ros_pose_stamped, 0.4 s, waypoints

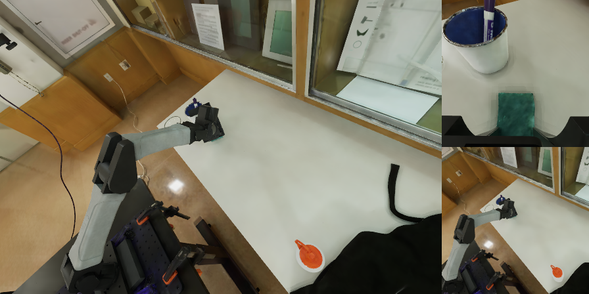R 569 200 15, 38 64 -67, 86 -50 0, 48. Camera 409 -328 617, 17 60 -79, 70 -64 -33
pose: {position: {x: 0.5686, y: 0.1996, z: 0.0151}, orientation: {x: -0.792, y: -0.455, z: -0.354, w: 0.202}}
gripper: {position: 0.0476}

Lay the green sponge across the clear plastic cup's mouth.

pose: {position: {x: 0.5724, y: 0.2004, z: 0.0254}, orientation: {x: -0.789, y: -0.456, z: -0.361, w: 0.199}}
gripper: {position: 0.0411}
